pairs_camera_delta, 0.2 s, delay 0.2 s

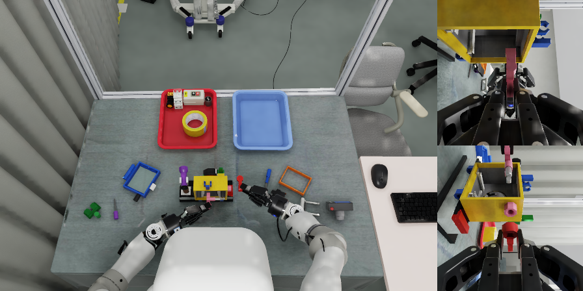R 93 157 1251, -87 -44 24, 0 -50 -87, 21. L -41 221 1220, 86 -44 24, 0 -49 -87, 10. Camera 1292, 0 -49 -87

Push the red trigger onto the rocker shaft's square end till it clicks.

R: grip=-21 | L: position x=-2 y=-32 z=+16 rotation rx=+0.0 ry=-0.5 rz=+0.3 grip=-10
